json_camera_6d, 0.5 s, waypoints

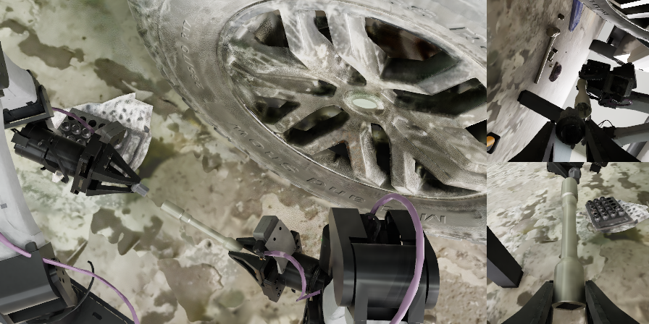R -6 146 909, -87 -26 43, 47 -72 51, 21. L -194 36 943, 91 40 15, 38 -58 -72, 21. Camera 1138, 0 -36 -93
{"right": {"position": [-0.006, 0.146, 0.909], "rotation": [-0.179, -0.641, -0.746, 0.466, -0.723, 0.510], "gripper": 0.021}, "left": {"position": [-0.194, 0.036, 0.943], "rotation": [0.195, -0.710, 0.677, 0.376, -0.583, -0.720], "gripper": 0.021}}

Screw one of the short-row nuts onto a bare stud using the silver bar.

{"right": {"position": [-0.004, 0.144, 0.914], "rotation": [-0.182, -0.636, -0.750, 0.484, -0.722, 0.495], "gripper": 0.000}, "left": {"position": [-0.185, 0.038, 0.930], "rotation": [0.182, -0.677, 0.713, 0.306, -0.650, -0.696], "gripper": 0.000}}
